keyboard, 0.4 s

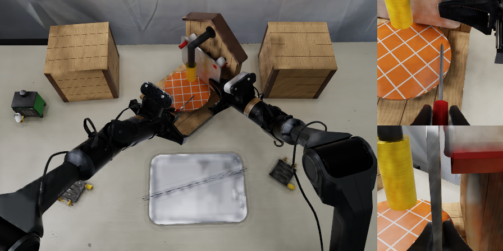R 66 723 496, -66 20 72, 74 0 68, 4. L -42 690 377, 49 64 59, 78 -3 -62, 10. Camera 852, -1 89 45, 100 1 0

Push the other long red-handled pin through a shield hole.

R> x4 L> d12 r26 w36 i3 e5 l5 x10
